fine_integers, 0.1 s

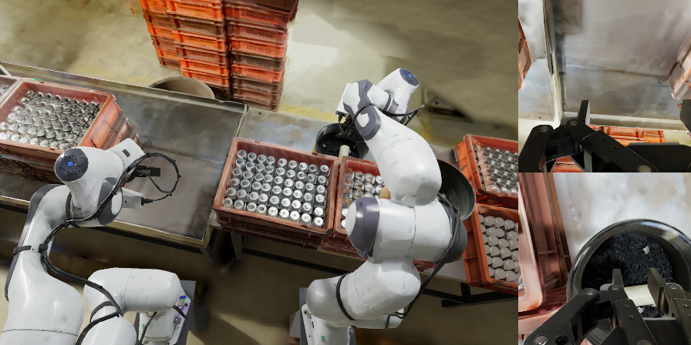R 607 -326 315, 12 31 -94, 94 -35 1, 30. L 347 352 388, 46 -1 -89, 1 100 -1, 88. Camera -84 -37 1192, 49 1 -87, 6 -100 1
60679,-32590,31522,-24016,-16694,-4172,3034,34738,35231,38809,172,26673,-116,8840

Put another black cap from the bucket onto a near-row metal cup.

63300,-33584,28646,-25650,-14452,-4342,2977,34737,35228,38809,173,26673,-116,8840
